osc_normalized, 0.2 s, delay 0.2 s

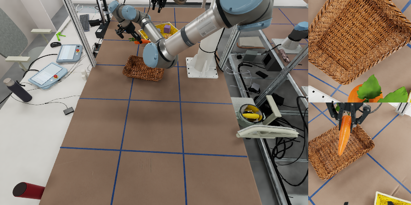R 410 -195 410, 25 24 -94, 70 -71 0, 62. L 534 13 272, -45 -14 -88, 54 -83 -14, 35. Camera 374 1117 1003, 3 -58 -82, -100 -4 -1

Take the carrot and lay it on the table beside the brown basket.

[0.000, 0.000, 0.000, 0.000, 0.000, 0.000, -0.39, 0.068, 0.322, -0.057, -0.065, 0.070, -0.020, 1.00]
